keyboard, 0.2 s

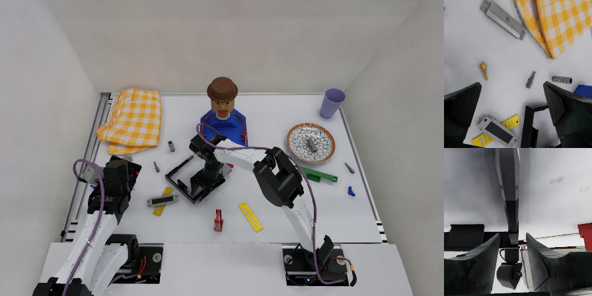R -105 909 360, -27 93 -27, 74 2 -67, 39. L -358 831 399, -42 59 69, 46 -52 72, 96. Camera 935, -2 85 53, 100 2 0

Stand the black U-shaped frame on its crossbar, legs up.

R> r1
